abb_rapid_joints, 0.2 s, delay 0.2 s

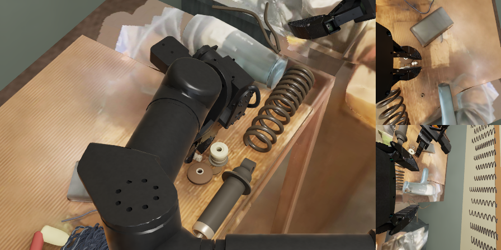R joints 10 -56 -27 -156 -124 54 -71, 374 -229 196, 81 12 -57, 16 -99 1, 105. L joints -89 30 -99 -104 152 23 73, 428 19 22, 23 -5 -97, -21 -98 0, 24. Camera 83 561 885, 35 -53 -78, -84 -55 0
T_ROB_R: MoveAbsJ [9.8,-56.3,-27.4,-155.6,-123.7,53.6,-70.7], vmax, fine, tool0;
T_ROB_R: g_MoveTo 105.2;
T_ROB_L: MoveAbsJ [-89.1,30.2,-98.9,-103.9,152.1,23.4,72.7], vmax, fine, tool0;
T_ROB_L: g_MoveTo 23.6;

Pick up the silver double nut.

T_ROB_L: MoveAbsJ [-90.2,29.8,-101.3,-103.8,151.7,22.3,70.8], vmax, fine, tool0;
T_ROB_L: g_MoveTo 5.7;
